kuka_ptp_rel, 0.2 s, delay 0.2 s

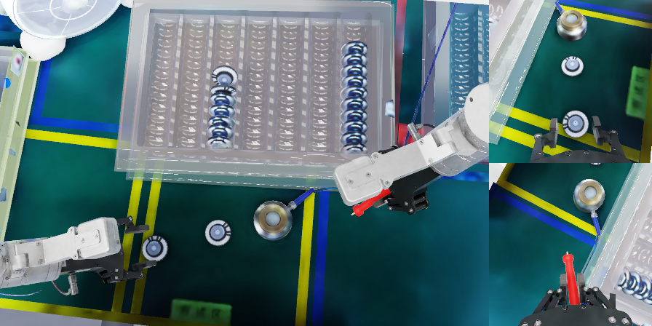R joints 84 52 -106 -106 24 13 61, 306 -102 114, -22 36 -91, 86 52 0, 13. L joints -61 94 121 -116 -34 -12 -19, 203 229 45, 25 -66 -71, -93 -36 0, 46. Camera 149 14 890, 23 9 -97, 12 -99 -6

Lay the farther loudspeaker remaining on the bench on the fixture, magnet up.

R: GRIP(0.0)
L: PTP_REL {A1 0.52, A2 -1.63, A3 0.47, A4 1.02, A5 -0.13, A6 -0.42, A7 1.26}
L: GRIP(45.4)
